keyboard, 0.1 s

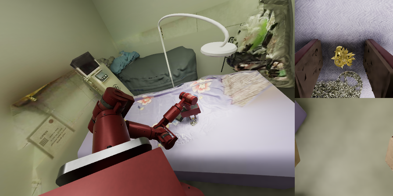R 450 823 -314, 47 85 23, 40 2 -92, 74. L 109 781 513, 16 99 1, 99 -16 -4, 33. Base. Head 68 56. Camera 804, -24 63 74, 93 36 0

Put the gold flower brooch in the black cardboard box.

L> x33
